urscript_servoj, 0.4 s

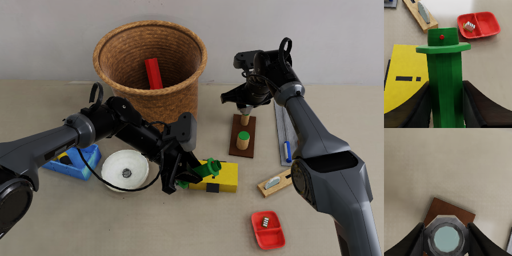R joints 16 152 -143 1 65 -1, 583 -162 85, 36 9 -93, 23 -97 -1, 37. L joints -25 120 -86 -53 57 96, 346 -30 118, -10 -71 -70, -99 2 11, 26. Camera -15 -27 723, 63 1 -78, 2 -100 0
servoj([0.2775, 2.6530, -2.5029, 0.0219, 1.1427, -0.0176]) # right
rq_move(161) # right
servoj([-0.4434, 2.0963, -1.5036, -0.9218, 1.0010, 1.6672]) # left
rq_move(189) # left

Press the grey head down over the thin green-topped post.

servoj([0.2767, 2.6441, -2.4295, 0.0203, 1.0957, -0.0194]) # right
rq_move(255) # right
rq_move(255) # left
